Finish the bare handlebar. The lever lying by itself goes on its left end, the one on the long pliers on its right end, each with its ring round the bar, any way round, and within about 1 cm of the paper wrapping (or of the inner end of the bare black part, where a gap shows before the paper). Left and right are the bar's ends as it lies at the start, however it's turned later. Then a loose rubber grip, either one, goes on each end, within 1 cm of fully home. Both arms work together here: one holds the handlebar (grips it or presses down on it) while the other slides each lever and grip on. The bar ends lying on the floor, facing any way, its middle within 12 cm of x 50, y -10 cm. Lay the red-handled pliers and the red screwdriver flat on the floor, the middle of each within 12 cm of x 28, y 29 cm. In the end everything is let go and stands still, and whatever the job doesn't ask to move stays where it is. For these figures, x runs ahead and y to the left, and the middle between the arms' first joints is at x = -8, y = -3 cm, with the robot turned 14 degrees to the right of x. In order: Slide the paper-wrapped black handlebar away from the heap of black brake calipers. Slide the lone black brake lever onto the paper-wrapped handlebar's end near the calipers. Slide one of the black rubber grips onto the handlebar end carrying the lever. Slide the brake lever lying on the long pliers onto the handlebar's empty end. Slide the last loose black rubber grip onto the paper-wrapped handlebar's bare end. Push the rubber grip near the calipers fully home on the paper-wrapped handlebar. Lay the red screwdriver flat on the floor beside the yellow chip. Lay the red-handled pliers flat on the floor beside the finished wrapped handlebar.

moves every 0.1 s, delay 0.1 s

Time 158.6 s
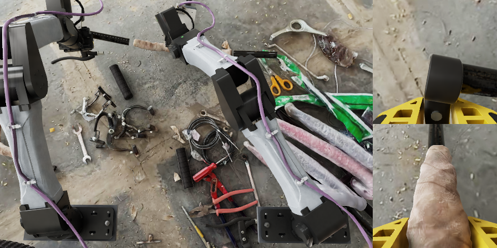C575 R496716383502577564599508488046 L417711372494592538599502511020

R500503499 L495501500
R501503499 L497502498
R501503499 L499503498
R500503499 L500503498
R500502499 L499503498
R500503499 L499503500
R500503499 L499504501
R500502499 L500504501
R500503499 L500504501
R500503499 L499505499
R500502499 L499506498
R500502499 L499507498
R501503499 L499506498
R500502499 L499507498
R500503499 L499507497
R500502499 L499507497
R500503499 L500507497
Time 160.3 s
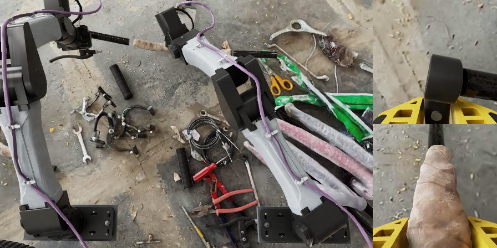C575 R496716383502577564599508488046 L416710373494592539599502511020

R500502499 L500507497
R500502499 L500506496
R500502499 L500506497
R500503499 L500505497
R500502499 L500504498
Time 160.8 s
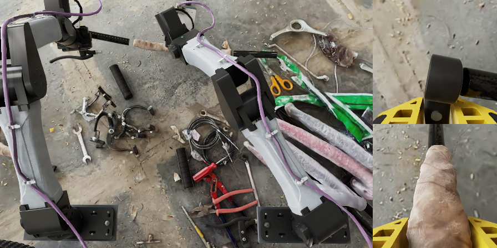C575 R496716383502577564599508488046 L415711373493592539599503512020

R501502499 L500504498
R501503499 L500504498
R500502499 L500504498
R500502499 L500504498
R500503499 L500504498
R500503499 L500504498
R500502499 L500503498
R500502499 L500503499
R500502499 L500503499
R500503499 L500503499
R500503499 L500503499
R500503499 L500503499
R500503499 L500502499
R500502499
R500502499
R500503499
